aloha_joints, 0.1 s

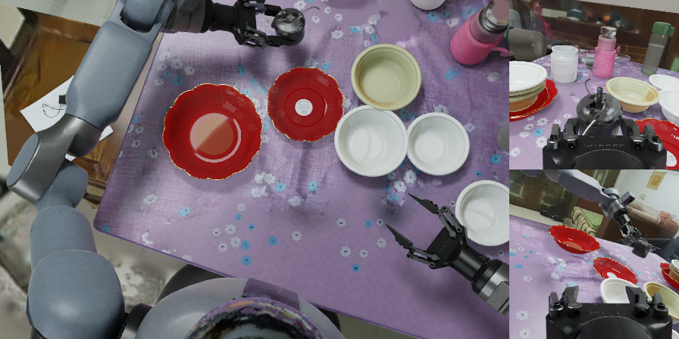R joints -101 37 47 112 22 23 -50, 318 -193 130, 40 85 -34, 89 -27 37, 68. L joints 24 -57 -3 -62 -23 13 66, 616 111 95, 30 -87 -39, -92 -37 11, 58. Camera 119 24 1186, 18 6 -98, 31 -95 0
[0.417, -0.998, -0.050, -1.075, -0.399, 0.219, 1.151, 0.56, -1.762, 0.642, 0.824, 1.961, 0.387, 0.401, -0.872, 0.66]

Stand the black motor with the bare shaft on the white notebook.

[0.600, -0.888, -0.171, -1.198, -0.507, 0.243, 1.113, 0.16, -1.762, 0.642, 0.824, 1.961, 0.387, 0.401, -0.872, 0.65]
